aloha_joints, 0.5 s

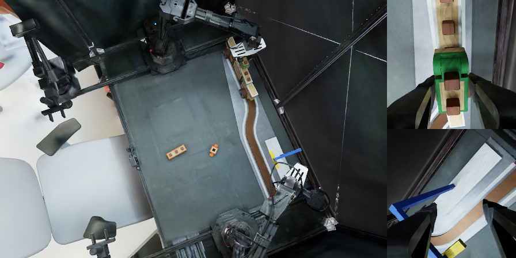R joints -50 -27 24 -20 69 96, 270 -316 266, 52 0 -86, -67 -62 -41, 46. L joints 55 8 3 0 79 -123, 320 236 152, 0 0 -100, 100 -4 0, 31. Camera -107 -197 1349, 8 18 -98, 93 -37 1
[0.967, 0.145, 0.051, 0.003, 1.373, -2.149, 0.50, -0.868, -0.471, 0.416, -0.350, 1.212, 1.681, 0.73]

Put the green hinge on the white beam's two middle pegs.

[0.965, 0.152, 0.072, 0.009, 1.348, -2.158, 0.00, -0.868, -0.471, 0.416, -0.350, 1.212, 1.681, 0.75]
